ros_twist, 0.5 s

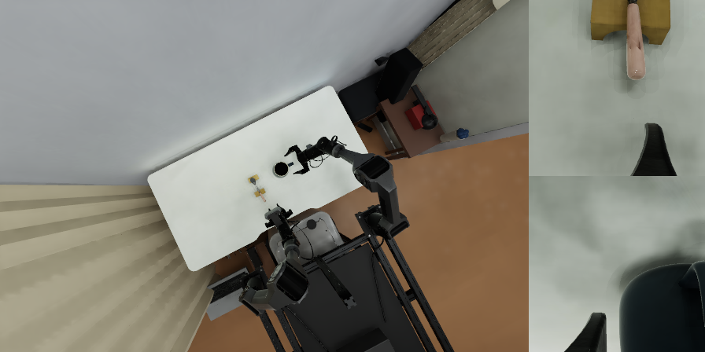R 411 -116 58, 1 65 -76, -100 2 0, 99. L 247 74 77, 65 -3 -76, 4 -100 7, 41. Camera 368 68 1048, 5 -3 -100, -46 -89 0

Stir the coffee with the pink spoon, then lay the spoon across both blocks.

right_twist: {linear: {x: 0.000, y: 0.000, z: 0.000}, angular: {x: 0.00, y: 0.00, z: 0.00}}
right_gripper: {position: 0.100}
left_twist: {linear: {x: -0.003, y: 0.027, z: 0.011}, angular: {x: 0.08, y: -0.08, z: 0.02}}
left_gripper: {position: 0.040}
